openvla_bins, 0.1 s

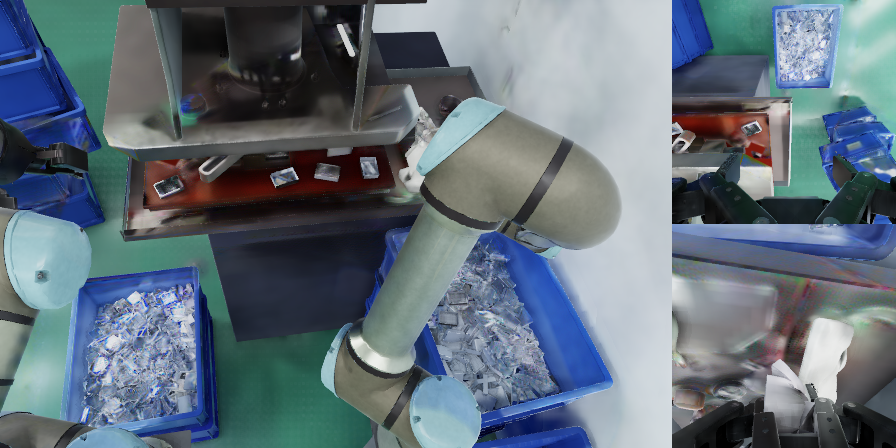R 271 -161 1227, -26 -9 96, -95 21 -23, 30. L -413 -72 673, -13 9 99, -99 9 -13, 88. Camera 995, 8 -55 -83

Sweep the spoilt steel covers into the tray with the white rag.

128 128 128 128 128 128 0 128 128 128 128 128 128 255
